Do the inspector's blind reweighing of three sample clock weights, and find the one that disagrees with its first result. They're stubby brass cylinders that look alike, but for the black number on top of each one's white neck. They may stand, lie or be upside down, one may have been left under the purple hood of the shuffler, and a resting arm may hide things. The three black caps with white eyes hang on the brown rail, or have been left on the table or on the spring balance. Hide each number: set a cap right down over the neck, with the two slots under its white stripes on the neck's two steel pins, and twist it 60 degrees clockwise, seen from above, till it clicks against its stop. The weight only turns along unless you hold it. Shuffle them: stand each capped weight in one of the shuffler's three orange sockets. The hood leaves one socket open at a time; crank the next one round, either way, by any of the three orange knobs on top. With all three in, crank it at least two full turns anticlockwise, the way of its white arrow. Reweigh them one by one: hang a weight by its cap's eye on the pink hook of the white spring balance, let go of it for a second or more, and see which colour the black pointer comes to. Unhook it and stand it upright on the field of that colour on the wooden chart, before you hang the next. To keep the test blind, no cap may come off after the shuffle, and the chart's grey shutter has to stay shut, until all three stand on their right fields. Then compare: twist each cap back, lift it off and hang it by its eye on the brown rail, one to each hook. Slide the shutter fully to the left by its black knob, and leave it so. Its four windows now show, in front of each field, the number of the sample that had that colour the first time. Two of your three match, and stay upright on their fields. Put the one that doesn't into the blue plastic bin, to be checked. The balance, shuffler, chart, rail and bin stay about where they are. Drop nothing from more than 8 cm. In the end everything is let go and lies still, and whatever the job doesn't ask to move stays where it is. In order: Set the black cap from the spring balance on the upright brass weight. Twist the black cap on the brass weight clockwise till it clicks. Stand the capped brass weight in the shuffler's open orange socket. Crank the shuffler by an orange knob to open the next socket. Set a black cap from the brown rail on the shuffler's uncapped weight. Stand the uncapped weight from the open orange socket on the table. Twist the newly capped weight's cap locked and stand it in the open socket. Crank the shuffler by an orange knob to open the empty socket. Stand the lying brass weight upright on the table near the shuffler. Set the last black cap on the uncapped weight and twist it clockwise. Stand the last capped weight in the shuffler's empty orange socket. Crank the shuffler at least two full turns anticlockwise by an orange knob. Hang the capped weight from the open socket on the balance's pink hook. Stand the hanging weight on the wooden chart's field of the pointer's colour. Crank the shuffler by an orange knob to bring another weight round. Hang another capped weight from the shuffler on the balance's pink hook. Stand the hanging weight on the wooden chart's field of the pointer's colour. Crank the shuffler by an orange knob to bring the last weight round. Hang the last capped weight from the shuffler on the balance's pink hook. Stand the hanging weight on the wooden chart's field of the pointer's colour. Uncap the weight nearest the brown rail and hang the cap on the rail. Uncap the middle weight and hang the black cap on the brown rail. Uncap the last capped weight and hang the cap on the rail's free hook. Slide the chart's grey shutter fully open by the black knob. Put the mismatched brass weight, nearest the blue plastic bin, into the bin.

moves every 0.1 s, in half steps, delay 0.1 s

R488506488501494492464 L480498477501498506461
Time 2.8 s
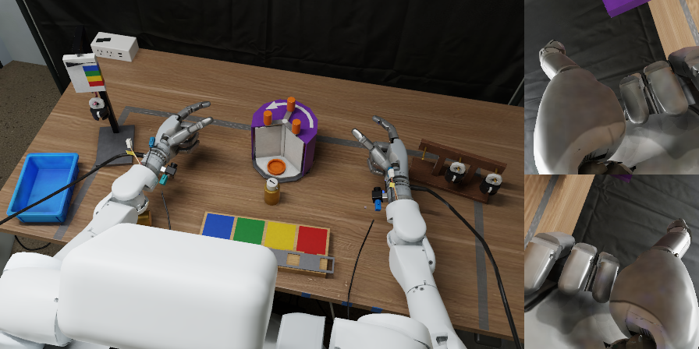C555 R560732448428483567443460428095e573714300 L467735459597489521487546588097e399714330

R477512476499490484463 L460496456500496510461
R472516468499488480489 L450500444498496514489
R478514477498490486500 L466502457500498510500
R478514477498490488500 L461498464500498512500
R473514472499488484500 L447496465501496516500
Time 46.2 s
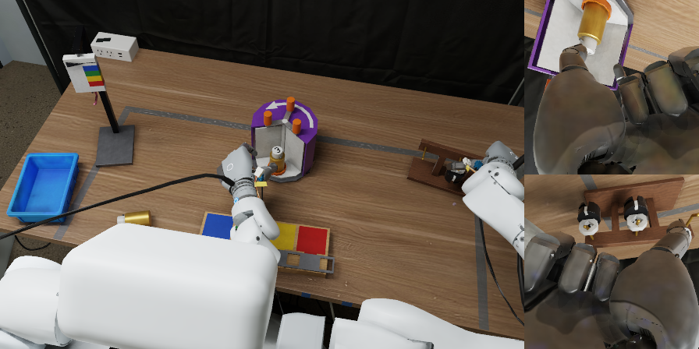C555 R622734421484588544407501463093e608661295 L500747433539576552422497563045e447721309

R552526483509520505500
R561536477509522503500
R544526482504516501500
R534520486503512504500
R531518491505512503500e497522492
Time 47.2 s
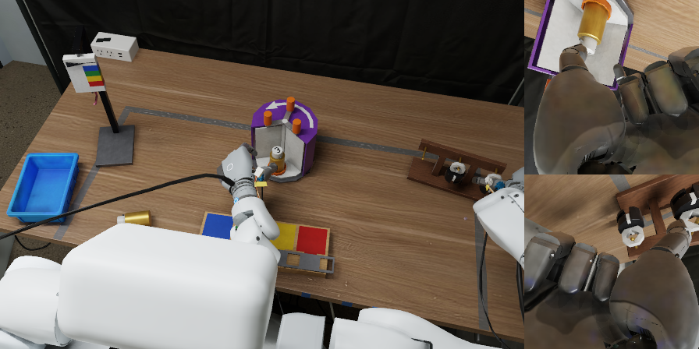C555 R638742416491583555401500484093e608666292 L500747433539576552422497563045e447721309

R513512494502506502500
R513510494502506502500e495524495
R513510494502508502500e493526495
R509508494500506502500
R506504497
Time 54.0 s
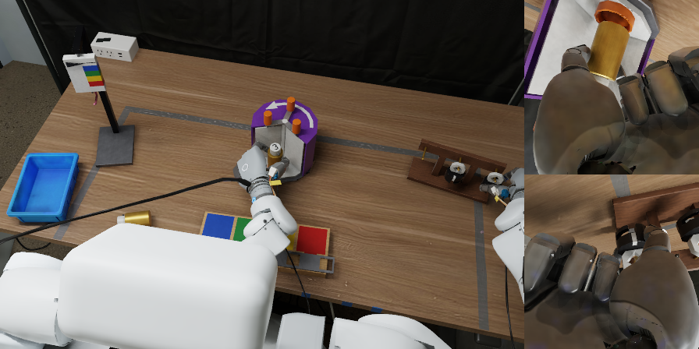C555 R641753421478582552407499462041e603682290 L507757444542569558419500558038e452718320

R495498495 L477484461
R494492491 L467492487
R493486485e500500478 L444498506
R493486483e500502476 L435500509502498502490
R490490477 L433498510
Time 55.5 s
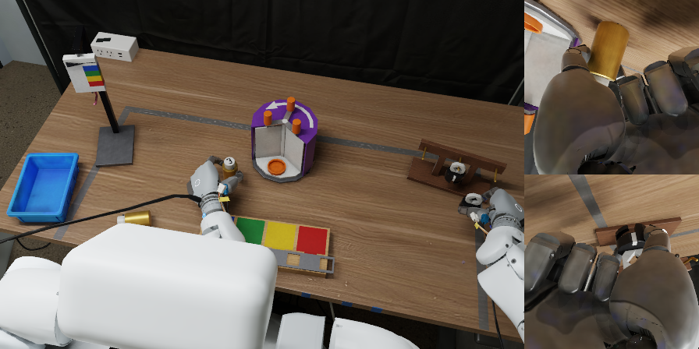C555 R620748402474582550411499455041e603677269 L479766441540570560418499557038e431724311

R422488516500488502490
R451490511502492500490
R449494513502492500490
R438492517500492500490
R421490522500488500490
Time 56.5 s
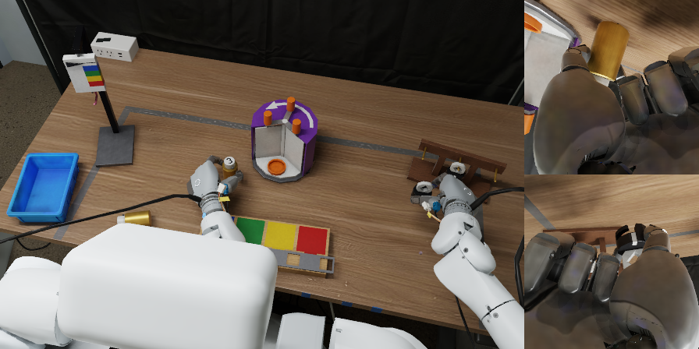C555 R591744409467582546418499443041e601682274 L479766441540569560418499557038e431724311

R449492513500492500490
R438492517500490500490
R422488520502488500490
R449492513502492500490
R447494513500492502490
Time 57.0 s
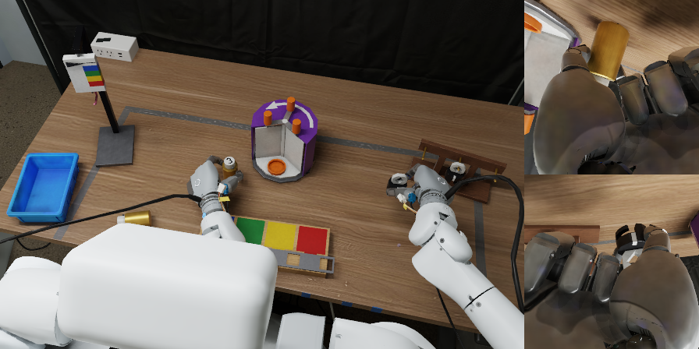C555 R578742413464582544422500437041e601685280 L479766441540569560418499557038e431724311

R438492517500490500490
R420488520500488500490
R447492513500492502490
R447492513500492502490
R438492515500490500490
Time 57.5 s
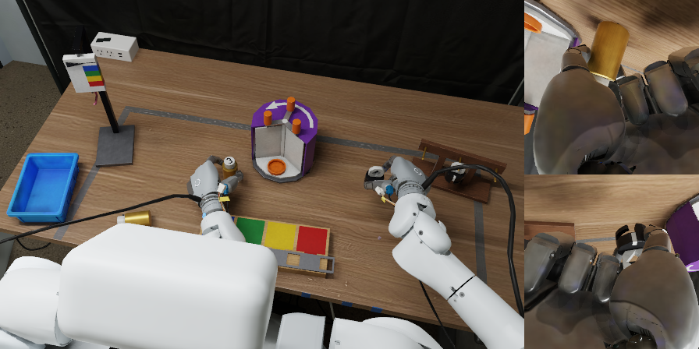C555 R565741416461582542426500432041e600688286 L479766441540569560418499557038e431724311

R420488520500488500490 Le509500494
R447494513500492500490 Le509500494
R447492513500492502490
R438492515500490500490
R422490520500488500490
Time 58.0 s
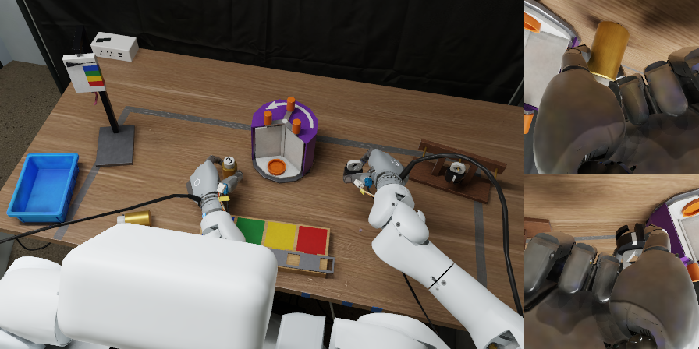C555 R551739420459582539431500428041e598691294 L479766441540569560417499556038e432724310

R449494511500492500490
R449492511500492502490
R440492515500492500490
R430490518500490500490
R451494511500492500490
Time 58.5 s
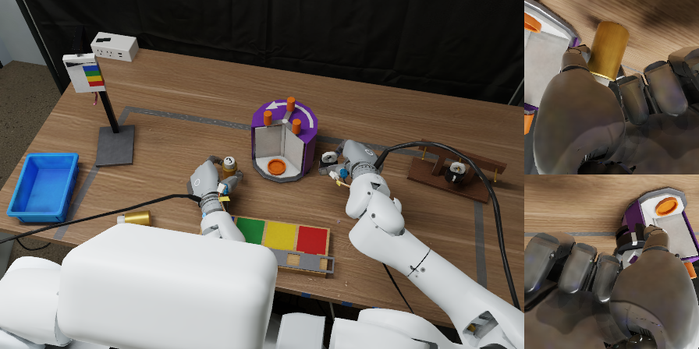C555 R537737424456582536437500423041e594694303 L479766441540569560417499556038e432724310

R463496508500494500490
R465498510500494500490
R463496508500494500490
R471498507
R477498506500496500490
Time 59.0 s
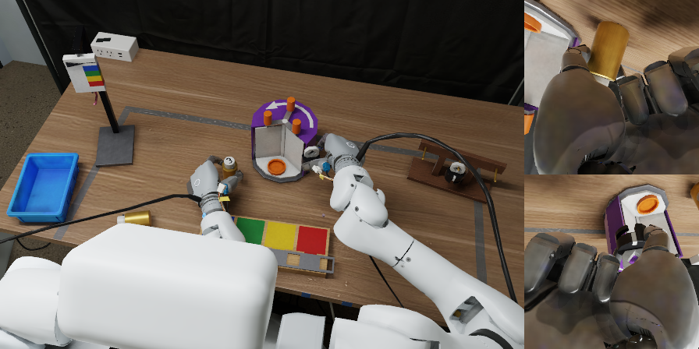C555 R527735427454582534440500420041e591695310 L479766441540569560417499556038e432724310

R480500503
R484500503
R484500503500498500490
R484500503
R485498505500496500490
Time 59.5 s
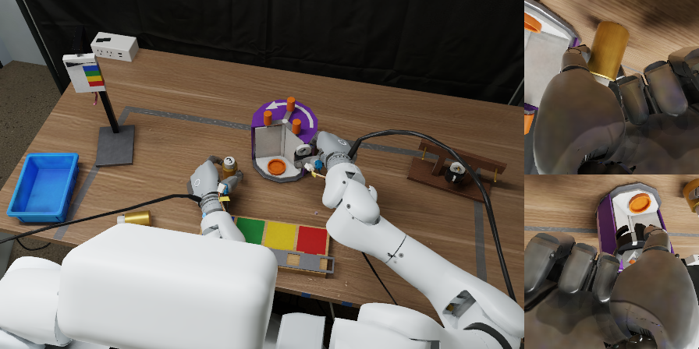C555 R523735428453582533442500419041e589696313 L479766441540569560418499557038e432724310

R490500502
hold
hold
hold
R471508507500494500490 L500500500500500500523
R444512516500490498490 L500500500500500500523
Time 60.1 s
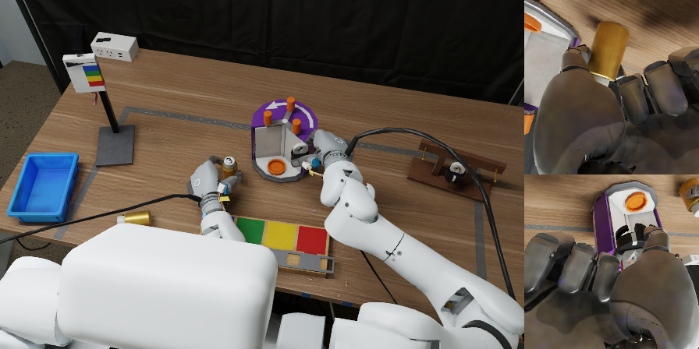C555 R521735429453582532443500418041e588696315 L479766441540569560418499557038e432724310

R426514519500486500490 L500500500500500500517
R453508512500490500490
R457510511500492498490 L500504500498510500500
R444510518502488498490 L498504500498522502500
R426514519502484500490 L492502501500526502500
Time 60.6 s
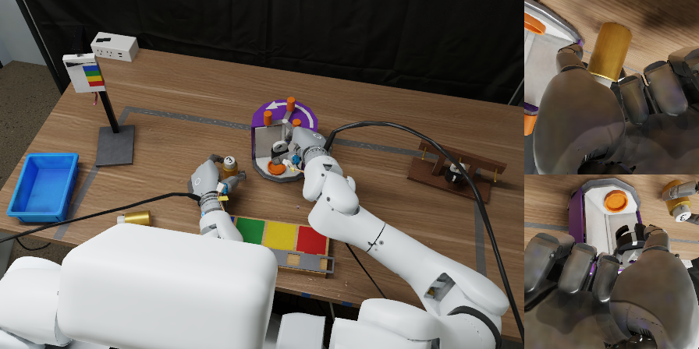C555 R508737433451582528451501413041e583697322 L479766441543570557421499561055e430724310

R457510511500492500490 L496502499500514502500
R457510511500492500490 L496502499500514502500
R442512518500490500490 L502502500498522502500
R428514519500486500490 L492504501498526502500
R457508511500490498490 L494500501500516502500
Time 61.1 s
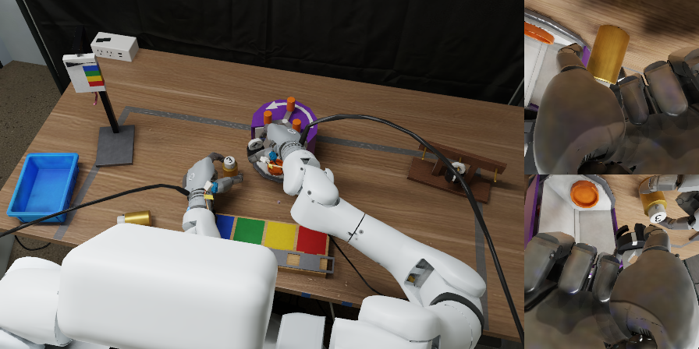C555 R493740437448582523460501408041e576698329 L479767441552571547433499575055e417723311

R460510515502492498490 L492498503502514502500
R449512519502490500490 L500502500500520500500
R438514515500488500490 L492504501498522502500
R459510511500492498490 L490500504501516504500
R477518508 L493498505500514502500
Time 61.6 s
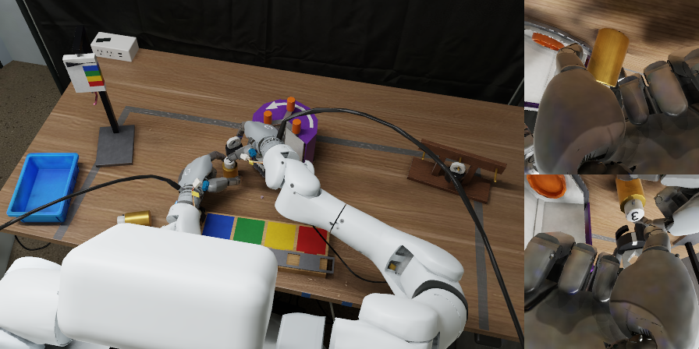C555 R481743440447582519468501405041e569698334 L479768441559571538447499585055e407721314

R489526504 L496502503500516502500
R492530501500498500490 L493504505500514502500
R492526499 L493504505500512502500
R494520499 L494502503500510502500
R494516499 L494502503500508502500
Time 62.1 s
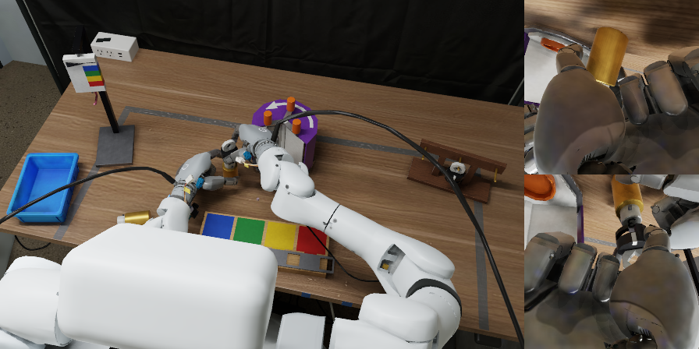C555 R478748442447582519470502405041e566699335 L479768441563572530458498591055e401719317

R494512499 L496500503
R496506499 L494502503498518502500
R496502499 L496504503498534502500
L486504511501536504500
L486506511499536504500
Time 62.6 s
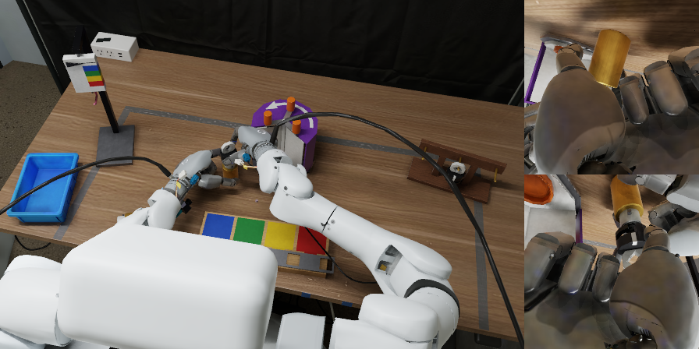C555 R477750442447583518470502405041e565700335 L479768440567572518476499597055e396715323

L489508508499538504500
L488506512501538504500
L488506512501536504500
L488506514499536504500
L490502514499520504500
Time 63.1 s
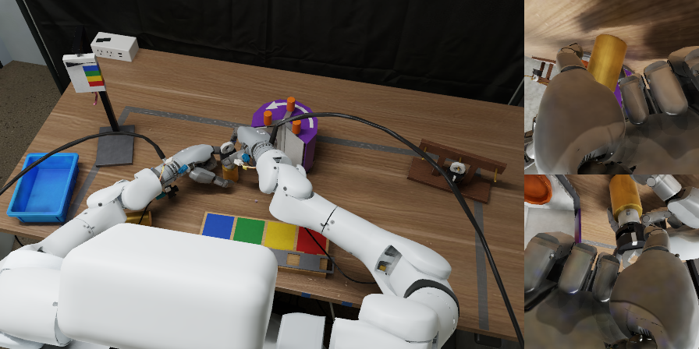C555 R477750442447582518470502405041e565700335 L478770440567574493511499599055e395708338

L495498515
hold
L498504500
hold
hold
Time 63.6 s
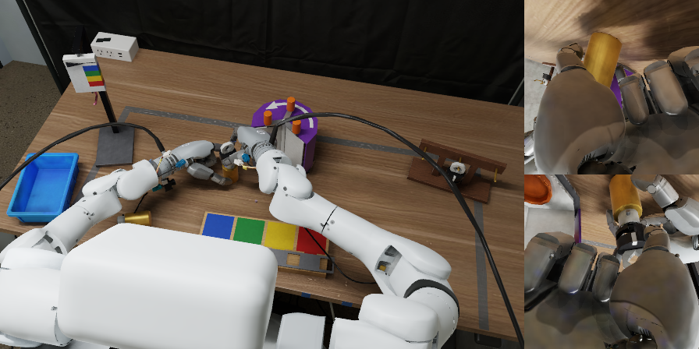C555 R477750442447582518470502405041e565700335 L477770441566574489517500599055e398706344

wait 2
R503500495500492500490 L502500498
R505502493500486500490 L503500495
R512506498500492500490 L503498493
R509508503
R502512502
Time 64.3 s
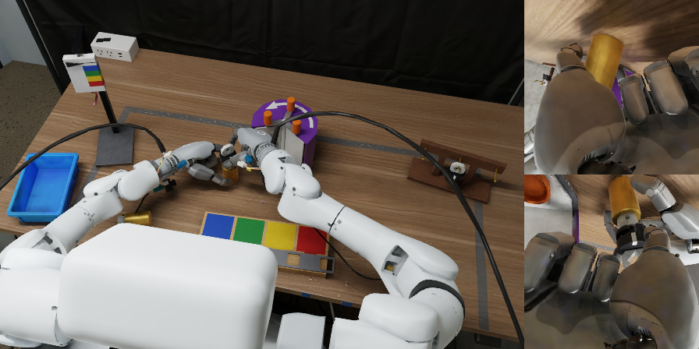C555 R477751441445582515476502403041e568699334 L478770441566575489517500599055e397706344

R502516500
R502518498
R502518498
R502520498
R500516500
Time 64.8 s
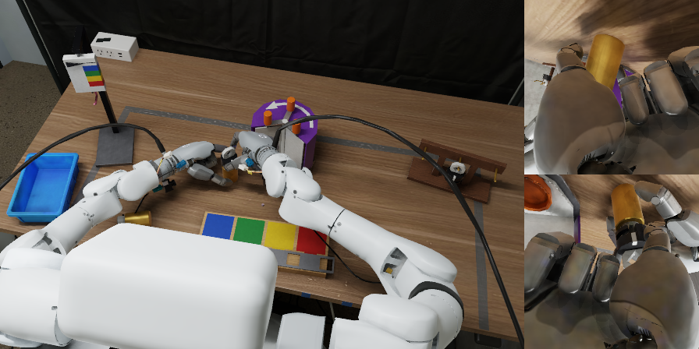C555 R478754441445582515476502403041e567700334 L478770441566575489517500599055e397706344

R500516500
R500514500
R500508500
R502506498
R502506498
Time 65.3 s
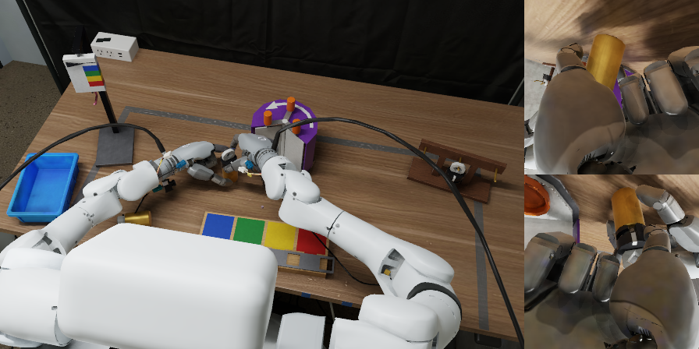C555 R477756441445582516476503403041e566700334 L478770441566575489517500599055e397706344

R502506498
R504506497
R504506497
R502504498
R502504498
R502504498
R502504498
R502504498
R502504498
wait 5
L500500500500500500460
L500500500500500500460
R502504500 L500500500500500500466
L500500500500500500466
L502500500500500500466
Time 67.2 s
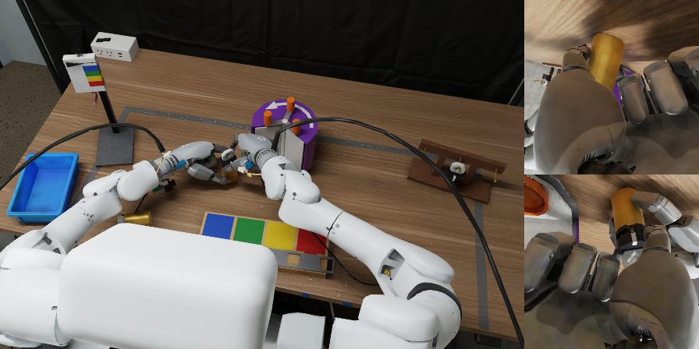C555 R477756441445582516476503403041e566701333 L478770441566575489516500599037e397706343

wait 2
R502502500500518498490 L502500500500484500490
R502500498500534498490 L502500500500466500490
R495502493500540500490 L499500492500460498490
R493502493498540502490 L496500490500460498490
R495502495498540502490 L499500492500460500490
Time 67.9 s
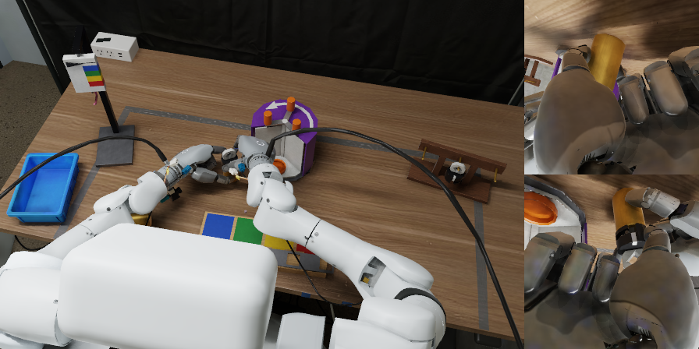C555 R478756441451582528455504411041e556706332 L478770441567575504494500600037e394711332

R498502498498542502490 L501500494500458500490
R498502498498542502490 L501500494500458498490
R500502498498542500490 L503500493500460498490
R502502500498524500490 L503500495500478498490
R502502502498508502490 L503500495500494498490
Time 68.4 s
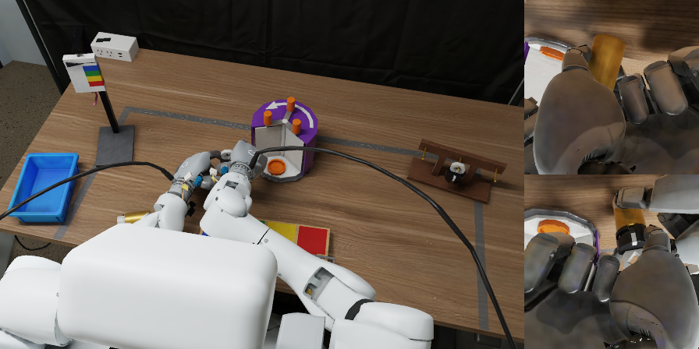C555 R477756440463582543427503432040e534711329 L478770441561575527460499592036e399718319

R503502504500502502464 L502500500500498500468
R503502504500502500464 L502500500500498500468
R502502502500500500464 L500500500500500500468
hold
R504502501
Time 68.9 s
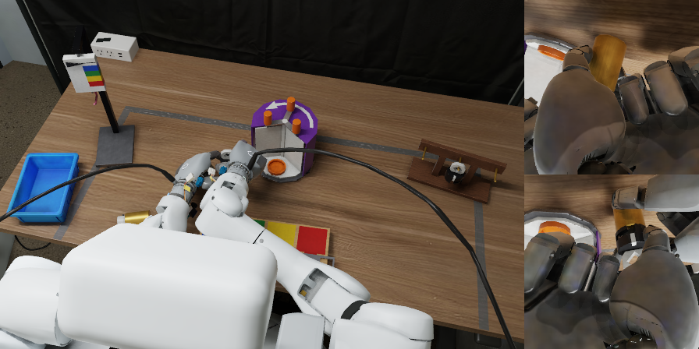C555 R477756441463582544426503433040e532711328 L478770441561574528458500591035e401718318

R504502501
R504500501
R504500501
R504502501
R504502501
R504500501
R504500501498502500520
R504502501498502500520
R502502502500502500517
R499488508
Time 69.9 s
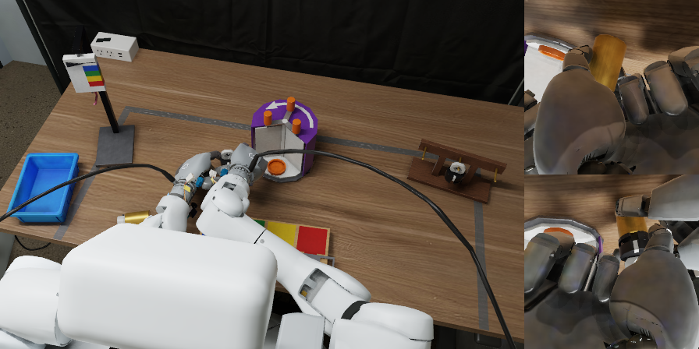C555 R477759439464583542426502433052e532712328 L478770441561574528459500591035e400718318

R497486509
R497488507
R497490505
R510468490
R520446476
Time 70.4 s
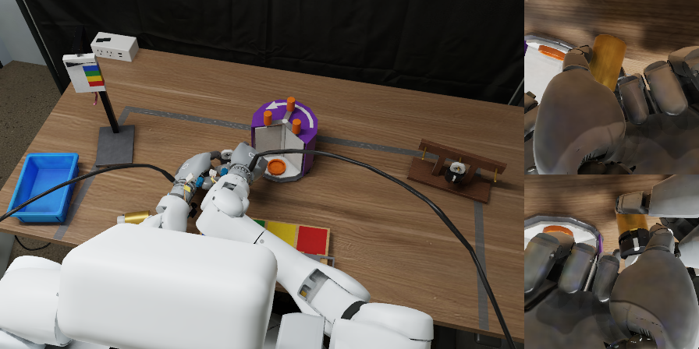C555 R478757439464583543425502433053e532712327 L478770441561574528459500591035e400718318

R525436471
R511470468
R520476474484490499500e517504495
R534464484474478492500
R550442497474474488500 L500478500
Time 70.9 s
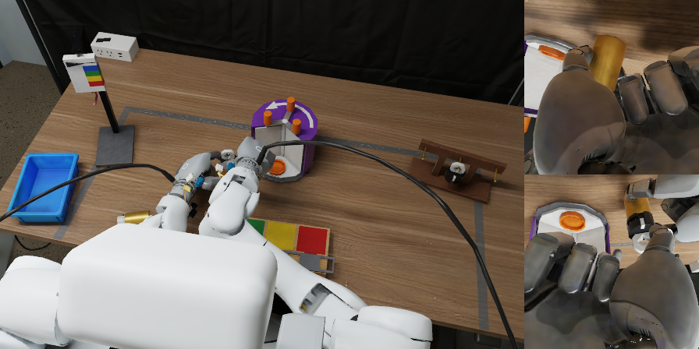C555 R483746434463585537429500430053e535714324 L478770441561574528459500591035e401718318

R553430503475474486500 L500456500
R550426506479474485500 L530452497502486500490
R546432506479474485500e559442549 L558460496504472499490
R529458505488484492500e521478517 L563476487501484494490
R531462505487488494500 L565476489501486496490
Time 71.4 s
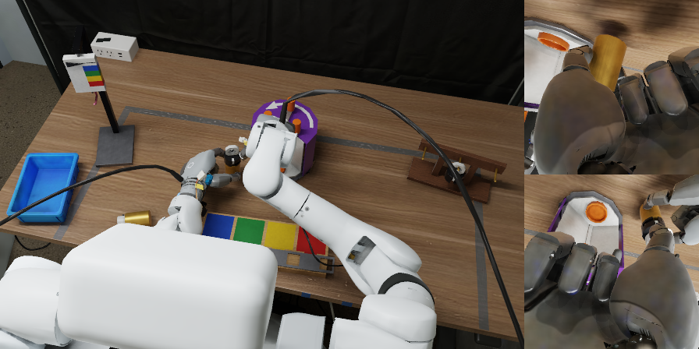C555 R494733433468594509446489417053e554699340 L483765439556575534448500586035e408721316

R539462493478480490500 L557474498504472499490
R534460506488486492500 L560476494503484495490
R537452512490486490500 L563482489501484496490
R533458494478478490500e556394543 L554480495502472502490
R538456510490488490500 L557480492500484498490
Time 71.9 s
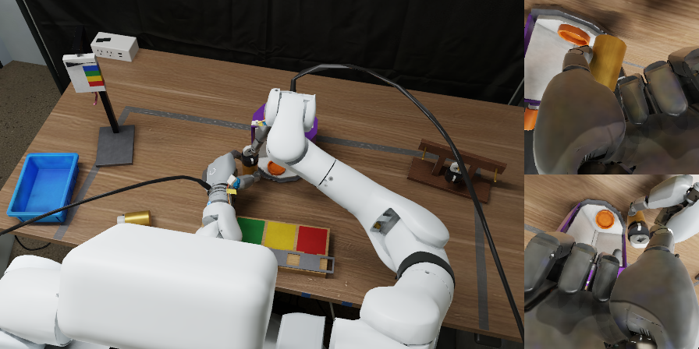C555 R500726430473595486459476412053e563686347 L494761438548575546432498574035e426723315

R539454514492488489500 L560482506500486498490
R532468495480480489500 L546486520502478502490
R535466504486488490500 L553482515502486498490
R522478510497496494500 L531490525502494498490
R509498503 L512498536
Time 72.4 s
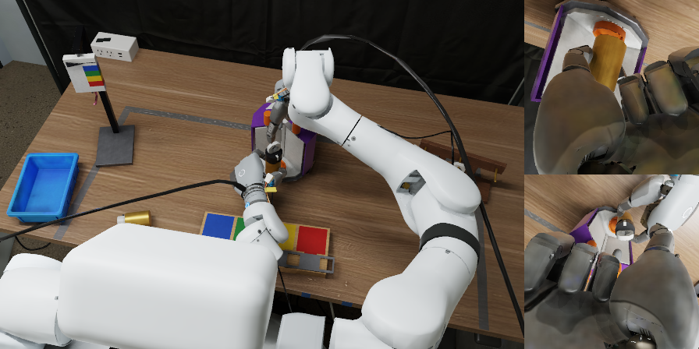C555 R507716431483595474468469410053e570668353 L508759439543575551423500564035e447720318

R504506497e513472502 L508496537
R502506500e513464504 L512492532e505490538
R509500503 L509492527e502490534
L506488523
R499504496 L505488515
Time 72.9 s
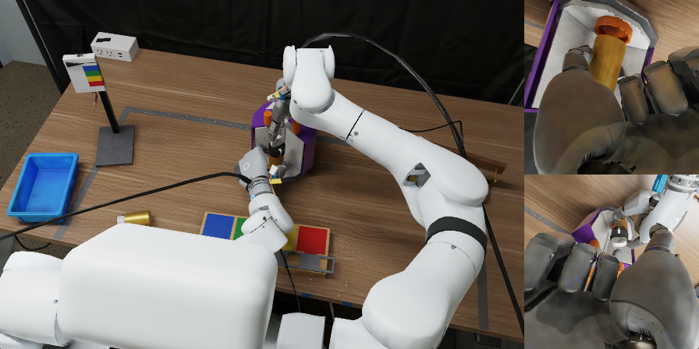C555 R508716432484595473468469410053e572663354 L510760445542575551423500563035e449718324

Re511464502 L505496507
Re511456504 L503502506
R507496505 L503506504
L501504504
R499504496 L503498506
